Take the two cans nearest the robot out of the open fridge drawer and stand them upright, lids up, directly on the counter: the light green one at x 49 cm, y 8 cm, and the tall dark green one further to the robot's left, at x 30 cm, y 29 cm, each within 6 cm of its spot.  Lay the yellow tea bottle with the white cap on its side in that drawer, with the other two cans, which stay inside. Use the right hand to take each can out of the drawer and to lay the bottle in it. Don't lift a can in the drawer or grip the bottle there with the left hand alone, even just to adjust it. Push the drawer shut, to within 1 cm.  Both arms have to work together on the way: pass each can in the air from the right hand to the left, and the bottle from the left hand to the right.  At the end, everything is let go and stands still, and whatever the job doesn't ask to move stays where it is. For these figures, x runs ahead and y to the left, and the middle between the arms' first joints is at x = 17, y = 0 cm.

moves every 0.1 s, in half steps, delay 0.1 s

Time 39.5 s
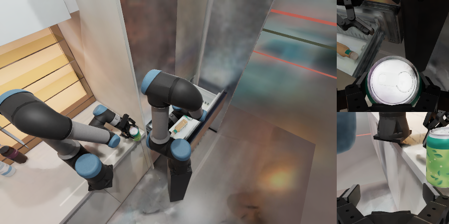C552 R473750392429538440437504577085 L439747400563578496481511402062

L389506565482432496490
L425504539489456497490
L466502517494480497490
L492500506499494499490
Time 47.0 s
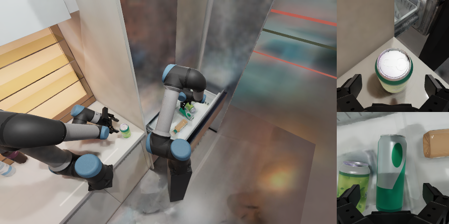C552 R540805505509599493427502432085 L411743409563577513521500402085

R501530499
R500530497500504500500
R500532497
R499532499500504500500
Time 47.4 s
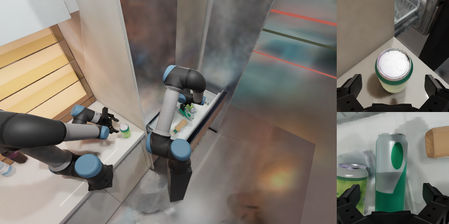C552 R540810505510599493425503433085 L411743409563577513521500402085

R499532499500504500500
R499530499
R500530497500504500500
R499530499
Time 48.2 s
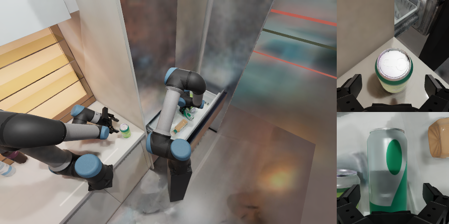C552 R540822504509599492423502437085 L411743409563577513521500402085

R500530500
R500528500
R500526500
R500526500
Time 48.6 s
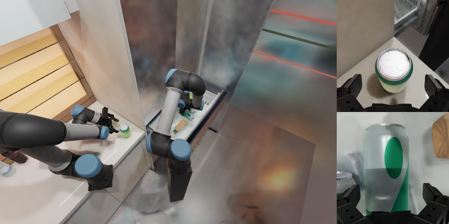C552 R540827504509599492423502437085 L411743409563577513521500402085

R501522501
R501520501
R501514501
R500510500
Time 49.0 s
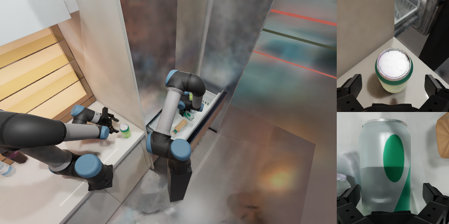C552 R540831504509599492423502437085 L411743409563577513521500402085

R499506501500500500460
R500504500500500500460
R500502500500500500460
R500502500500500500460
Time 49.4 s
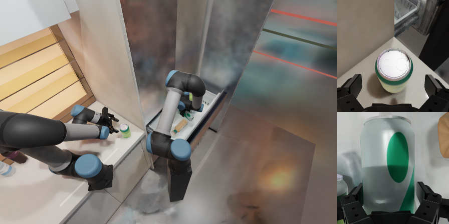C552 R540832504510599492423502437064 L411743409563577513521500402085

R499484499500500500460
R499472501500502500460
R499460499500502500460
R500462503
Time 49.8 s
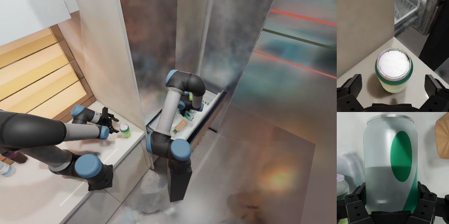C552 R540829503509599492422502437060 L411743409563577513521500402085

R500460503
R501458504
R500458503
R500458503
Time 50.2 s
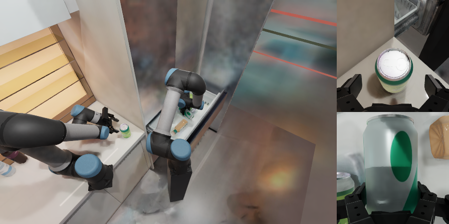C552 R540824503509599491422502437060 L411743409563577513521500402085

R500470503
R500482503
R500492503
R500492503
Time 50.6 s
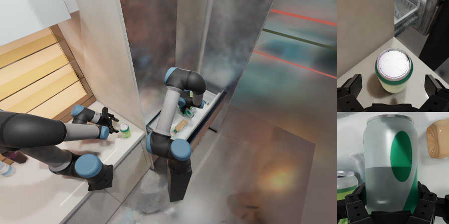C552 R540820503509599491422502437060 L411743409563577513521500402085

R500494503
R500496503
hold
hold
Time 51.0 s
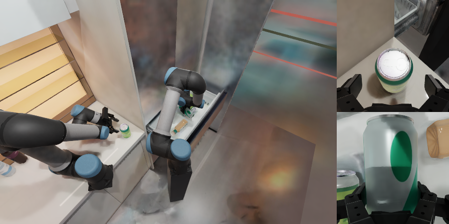C552 R540819504509599492422502437060 L411743409563577513521500402085

hold
R499494501
R499482499501502501490
R497464497499508504490
R496444493497514506490
R493424490496518507490
R490406485494522509490
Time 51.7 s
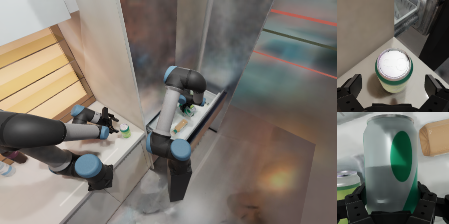C552 R540812503507599490419500442060 L411743409563577513521500402085

R487388476493524510490
R483374466490530510490
R477362455490532510490
R473352445489536511490
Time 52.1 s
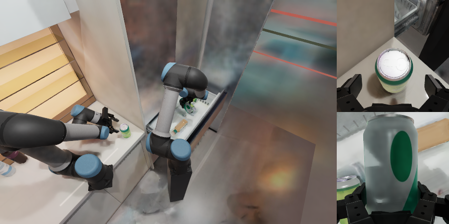C552 R537792498499599485411493455060 L411743409563577513521500402085

R466342432487538513490
R460336418485540513490
R451332404483542511490
R444332392482544510490
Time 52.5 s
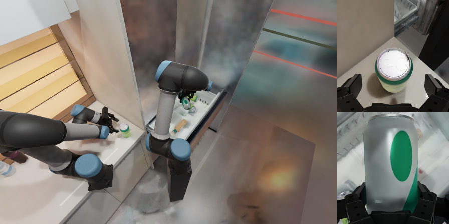C552 R530763486488597478404483479060 L411743409563577513521500402085

R435332380479546510490
R430336369477546511490
R423342359476548510490
R418350352476548510490
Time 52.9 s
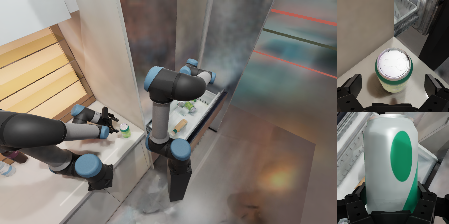C552 R519733464475592470403476509060 L411743409563577513521500402085

R413360347475546509490
R408372342473544507490
R404384341472544506490
R403396342472544506490
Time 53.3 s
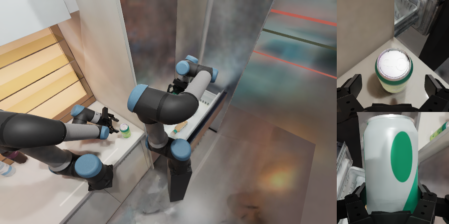C552 R503707436461585465411476540060 L411743409563577513521500402085

R403410348472542506490
R404424355473538504490
R407436364473536504490
R413446372475534506490
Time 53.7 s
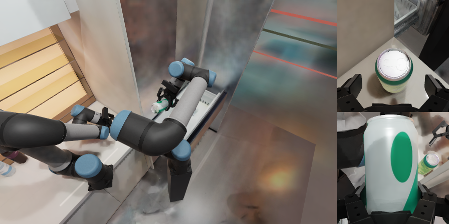C552 R485691408450578462425483564060 L411743409563577513521500402085

R418456383476532504490
R427466397477528503490
R434474413480524503490
R443482427482520504490
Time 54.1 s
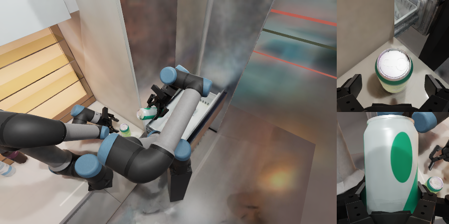C552 R471683387441571462439492579060 L411743409563577513521500402085

R454486441486516503490
R467490459487512502490
R480494478493508501490
R491498492
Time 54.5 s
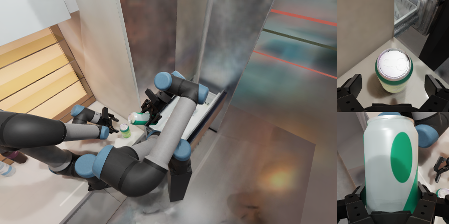C552 R464681377437567461447499584060 L411743409563577513521500402085

hold
hold
hold
hold
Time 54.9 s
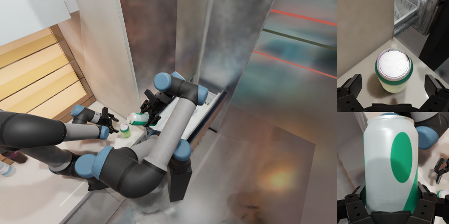C552 R463681376436567462448499585060 L412743409563577513521500402085

L506494500503504500500
L521474504508514497500
L544444507518528496500
L568410505527544493500
L585380496535556490500
L595354481541564484500
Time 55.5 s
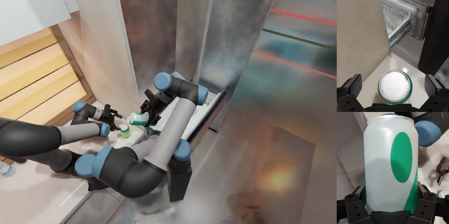C552 R463681376436567462448499585060 L420732410567574509502511401085

L599334462547570481500
L596322440549572478500
L587316420551572477500
L571318402548568474500
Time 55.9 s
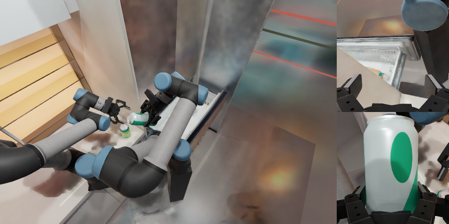C552 R463681376436566461448499585060 L437703402577564497464540416085

L553328392546564476500
L534348391541558476500
L520372399537548477500
L509404419527536481500
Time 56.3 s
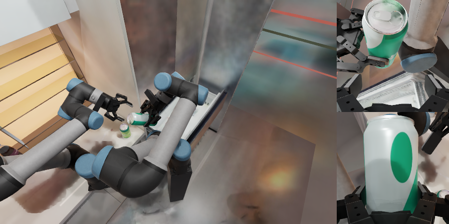C552 R463681376436566461448499585060 L446673383582554482445566449085

L502440446517522489500
L500474477507510496500
L500492494
hold
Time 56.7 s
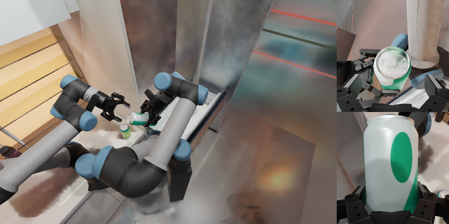C552 R463681376436566461448499585060 L447663374583551477444575464085

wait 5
L507506499
L525518497
L548532491
L562538485
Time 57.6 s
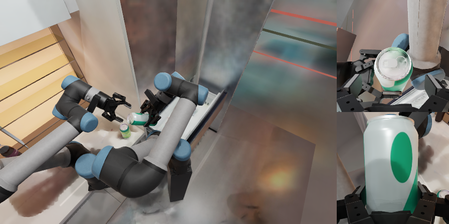C552 R463681376436566461448499585060 L450664374583551477444575464085

L559536480499502499500
L542526483
L521516490
L506508497
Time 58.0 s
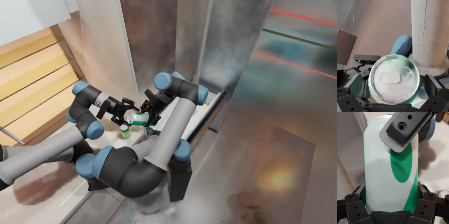C552 R463681376436566461448499585060 L459669371583550476445576465085

L500506500
L500504500
L500504500
L500504500
L500504500
L500504500
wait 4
L500502500500500500477
L501502499500500500477
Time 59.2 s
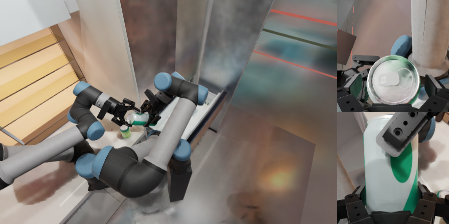C552 R463681376436566461448499585060 L459670371583550476445575464084

L501502499500500500477
L501500499500500500492
hold
hold
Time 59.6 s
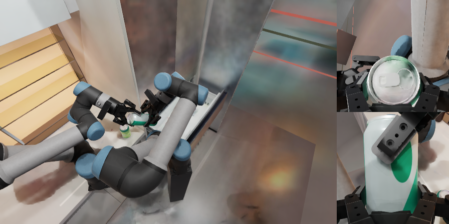C552 R463681376436566461448499585060 L460670371583550476445575464061

L500500500500500500460
L500500500500500500460
R500500500500500500525 L500500500500500500460
R501498501500500500525
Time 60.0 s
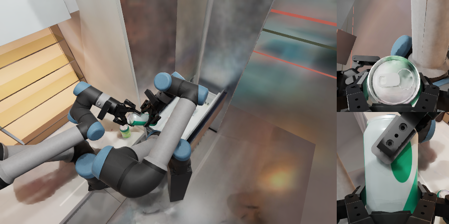C552 R463681376436566461448499585060 L460670371583550476445575464061

R500498500500500500525
R500500500500500500519
R500500500500500500507
hold
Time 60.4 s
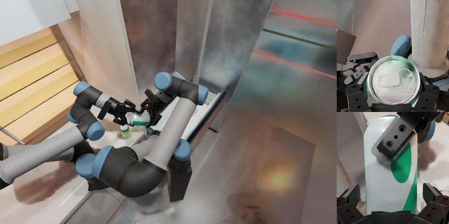C552 R463680376436566461448499585085 L460670371583550476444575464060

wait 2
R516480513
R554440536
R592404557
R591412550
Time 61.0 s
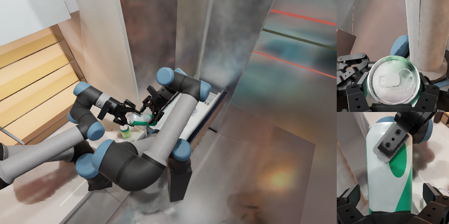C552 R468674380436566462448499585085 L460670371583550476444575464060

R553452526
R514488506
hold
hold
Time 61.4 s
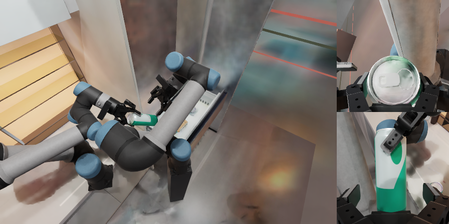C552 R477666385436566462448499585085 L460670371583550476444575464060

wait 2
L497504506500498500490
L487516518497492503490
L469534537494484509490
L450554554492474514490
L428572567489466520490
L409586573485460521490
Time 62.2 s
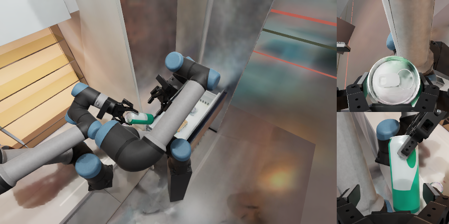C552 R477666385436566461448499585085 L454676377583554483445571455060

L387598572480454523490
L370606560476450524490
L355612545472448523490
L346612525468446521490
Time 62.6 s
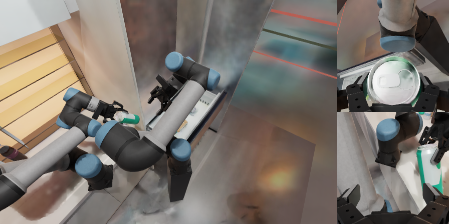C552 R477666385436566461448499585085 L433693390577564499452556432060

L343612503465446519490
L349608480463446517490
L355604459463448512490
L371596440463450509490
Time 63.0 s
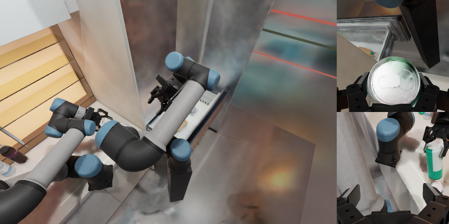C552 R477666385436566461448499585085 L406713390568573508474534410060

L389588427465452505490
L410576420467456502490
L430566420470462499490
L448554424473468496490
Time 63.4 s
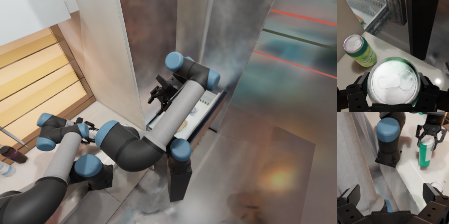C552 R477666385436566461448499585085 L386727378563577512502514401060

L464544434477474495490
L477532446484480496490
L488520466491488497490
L497510483496494499490
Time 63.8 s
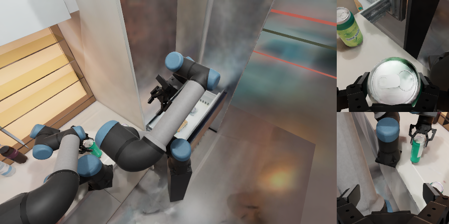C552 R477666385436566461448499585085 L380734367563577512517502402060

L500504494
L501504496
L501504496
L501502496
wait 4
L499514499
L500538500
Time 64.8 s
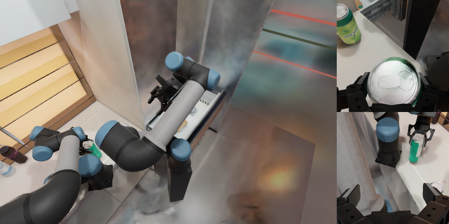C552 R477666385436566461448499585085 L380735366563577512519500402060

L500548500
L501534499
L501512499
hold
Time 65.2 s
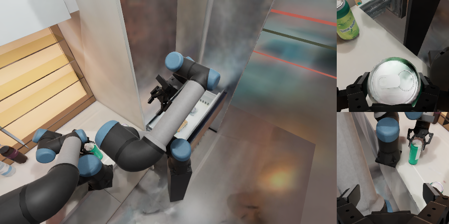C552 R477666385436566461448499585085 L380741366563577512519500402060

hold
hold
L500500500500500500525
L499500499500500500525
L499500499500500500525
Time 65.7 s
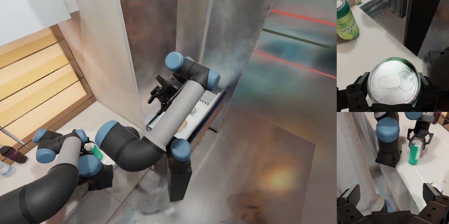C552 R477666385436566461448499585085 L380741366563577513519500402063

L500500500500500500520
L500500500500500500507
hold
hold
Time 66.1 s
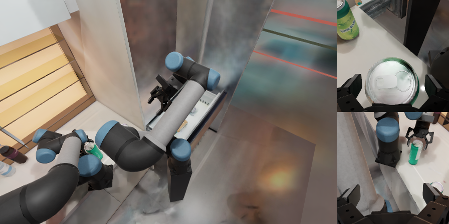C552 R477666385436566461448499585085 L380741366563577513519500402085

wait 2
L487486499
L462456496
L439426491
L443430489
L469460492
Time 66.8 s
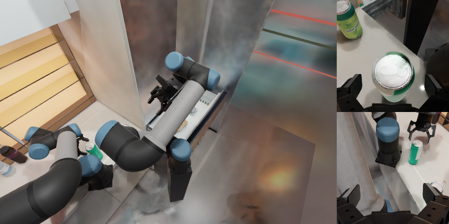C552 R477666385436566461448499585085 L373733365563577513519500402085

L490490499
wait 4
R506500506
R514506523500504500500
R531516548501510499500
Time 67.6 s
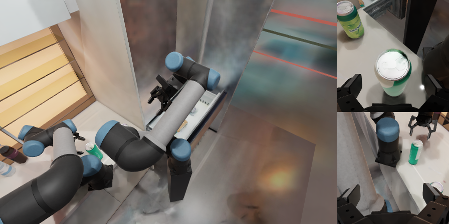C552 R478666385436566462448499585085 L371730364563577513519500402085

R550528575501516499500
R570540597500520500500
R589552615499524501500
R604566628500528500500
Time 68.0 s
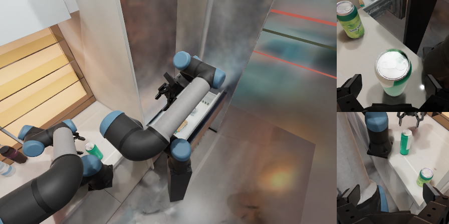C552 R487671399433567468456499590085 L371730364563577513519500402085

R620582635499532499500
R634598635500534500500
R645614632499538501500
R654628623499540501500
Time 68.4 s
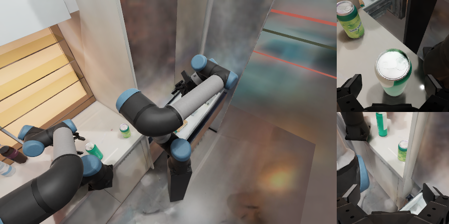C552 R509687422429568481474499597085 L371730364563577513519500402085

R659642612499542501500
R662654598499540501500
R660664582500542503500
R656672567500542503500
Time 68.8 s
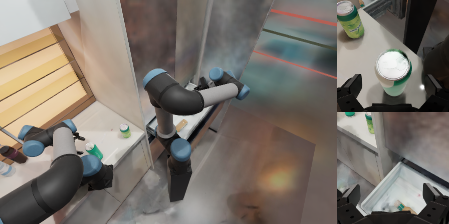C552 R538712442426568499499500600085 L370730364563577513519500402085

R647676550500542503500
R635678534500540503500
R622674519500540503500
R606668506501538504500
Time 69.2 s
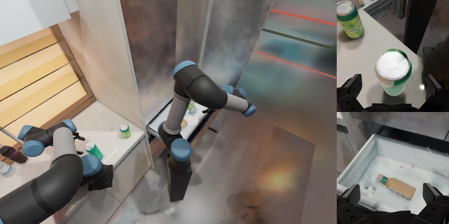C552 R565744451428567518524500597085 L370730364563577513519500402085

R590658496501536504500
R575646490501534504500
R562632485501532504500
R549616484501528504500
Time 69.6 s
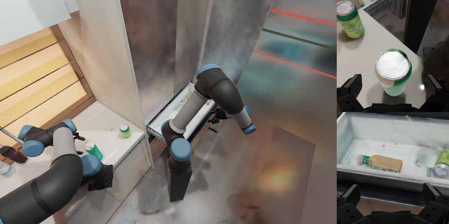C552 R581772450433566534545500589085 L370730364563577513519500402085

R537598486501522504500
R525578486500518503500
R517558489500514503500
R510536493501510501500
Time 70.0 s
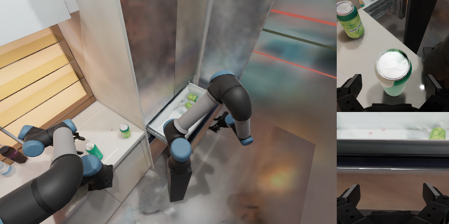C552 R588789447437565543556500583085 L370730364563577513519500402085

R504518499
R501506499
hold
hold
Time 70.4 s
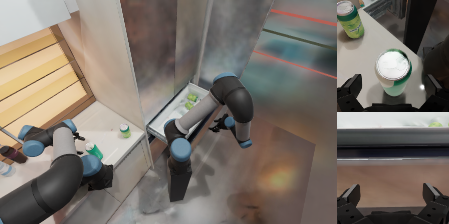C552 R589792447438564545559500581085 L370730364563577513519500402085

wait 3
R493508504
R489514509
R483520511
R485520513
R483520511
